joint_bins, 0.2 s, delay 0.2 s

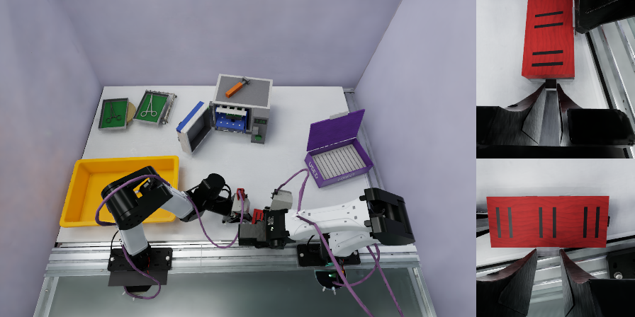R joints 85 78 44 -62 33 101, 75 -123 55, 53 -13 -84, -22 -97 1, 28. L joints -53 103 28 44 44 24, 125 -48 22, -20 -91 -37, -98 22 0, 14. Camera -168 7 956, 49 -2 -87, -3 -100 1

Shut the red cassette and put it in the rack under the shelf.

129 129 129 128 128 129 78 128 128 128 128 128 128 0
